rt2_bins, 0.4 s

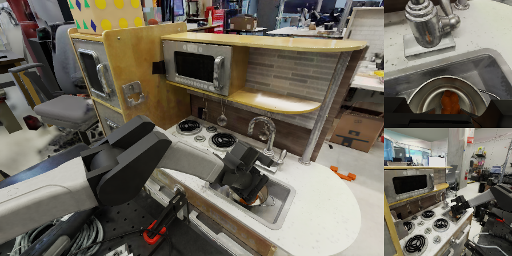R 621 -169 34, 68 -20 -71, -27 -96 1, 46. Camera 202 -311 575, 62 57 -54, 66 -75 -4

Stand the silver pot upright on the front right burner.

0 118 129 171 128 131 134 96
